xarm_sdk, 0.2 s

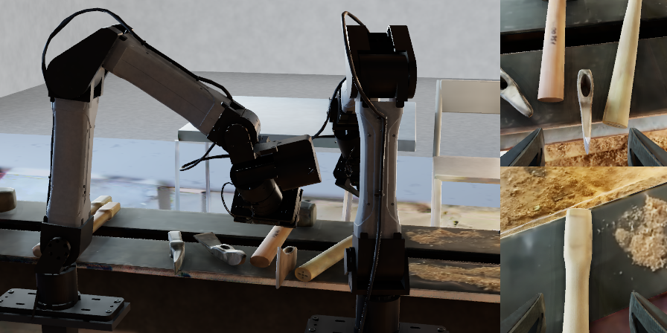R 433 -218 100, 59 -22 -78, -33 -94 1, 58. L 164 -71 123, 78 -8 -62, -11 -99 -1, 57. Camera -1057 -278 532, 95 19 -25, 20 -98 0
right.set_servo_cartesian([432.8, -218.3, 100.2, 178.9, -38.9, -18.8])
right.set_gripper_position(501)
left.set_servo_cartesian([163.9, -71.5, 123.4, -179.2, -52.0, -7.0])
left.set_gripper_position(491)

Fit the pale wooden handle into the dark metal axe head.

right.set_servo_cartesian([440.2, -215.3, 98.7, 179.0, -40.7, -19.4])
right.set_gripper_position(493)
left.set_servo_cartesian([166.3, -76.7, 125.7, -178.4, -54.4, -6.6])
